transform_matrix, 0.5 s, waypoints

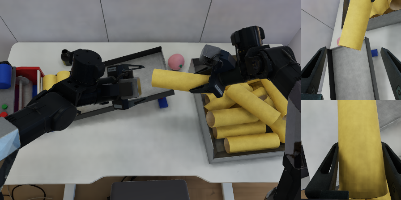R 375 -144 245, 18 73 -66, 95 -30 -7, 55. L 342 12 296, 43 -79 -44, -81 -12 -57, 78. Camera -7 3 863, 47 -2 -88, -2 -100 1
right matrix: 0.248 0.952 0.182 0.375 0.619 -0.300 0.725 -0.144 0.745 -0.067 -0.664 0.245; gripper: 0.055
left matrix: -0.397 -0.810 0.431 0.342 -0.604 -0.123 -0.787 0.012 0.691 -0.573 -0.440 0.296; gripper: 0.078

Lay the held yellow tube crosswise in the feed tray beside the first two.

right matrix: 0.111 0.985 0.134 0.373 0.655 -0.173 0.735 -0.125 0.747 0.006 -0.664 0.245; gripper: 0.041
left matrix: -0.431 -0.811 0.396 0.344 -0.600 -0.070 -0.797 -0.003 0.673 -0.581 -0.457 0.282
